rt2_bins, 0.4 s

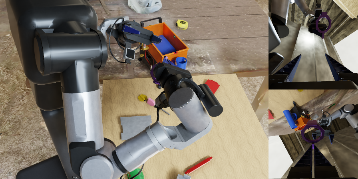R 295 -170 325, 31 90 -29, -82 41 40, 7. L 293 -64 355, -7 -91 40, 85 -27 -46, 89. Camera -108 -718 895, 32 61 -73, 89 -46 0

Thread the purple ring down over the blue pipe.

0 132 145 165 163 122 127 255 128 128 128 129 128 128 33
